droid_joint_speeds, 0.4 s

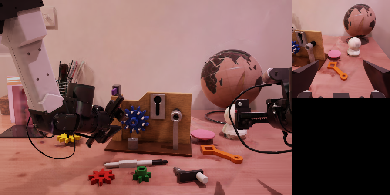R joints 19 10 6 -8 14 2, 241 -261 176, 97 10 -22, 10 -99 0, 88. L joints -31 107 33 58 2 -57, 385 63 101, 79 -53 -30, 8 57 -82, 36. Camera -338 -16 350, 97 1 -23, 2 -100 0

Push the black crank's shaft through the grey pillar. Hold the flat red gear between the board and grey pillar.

[0.65, 0.67, 0.10, 0.10, 0.44, 0.30, 0.00, -0.09, -0.42, -0.26, -0.42, -0.09, 0.36, 0.52]
